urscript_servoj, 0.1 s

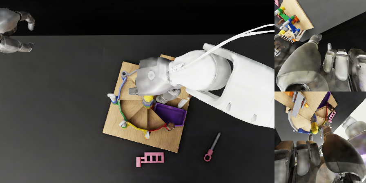R joints 111 -29 -25 90 -110 3 30, 418 2 239, 0 0 -100, -36 -93 0, 42, tips -52 -69 198, -49 -120 198, -26 -77 96, -8 -80 90, 10 -86 79. L joints 111 -60 -26 73 -80 14 8, 565 331 251, 3 -26 -97, 99 12 0, 38, tips -50 72 195, -48 118 196, -25 79 99, -6 81 93, 14 87 84. Camera 260 33 1030, 20 0 -98, 2 -100 0
servoj([1.9338, -0.4995, -0.4427, 1.5627, -1.9164, 0.0597, 0.5270]) # right
rq_move(143) # right
set_thumb([-0.052, -0.069, 0.198]) # right
set_index([-0.049, -0.120, 0.198]) # right
set_middle([-0.026, -0.077, 0.096]) # right
set_ring([-0.008, -0.080, 0.090]) # right
set_little([0.010, -0.086, 0.079]) # right
servoj([1.9344, -1.0501, -0.4497, 1.2769, -1.4043, 0.2494, 0.1311]) # left
rq_move(155) # left
set_thumb([-0.050, 0.072, 0.195]) # left
set_index([-0.048, 0.118, 0.196]) # left
set_middle([-0.025, 0.079, 0.099]) # left
set_ring([-0.006, 0.081, 0.093]) # left
set_little([0.014, 0.087, 0.084]) # left

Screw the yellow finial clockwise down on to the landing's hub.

servoj([1.9228, -0.4935, -0.4480, 1.5555, -1.9248, 0.0507, 0.5210]) # right
rq_move(136) # right
rq_move(148) # left
set_index([-0.048, 0.118, 0.195]) # left
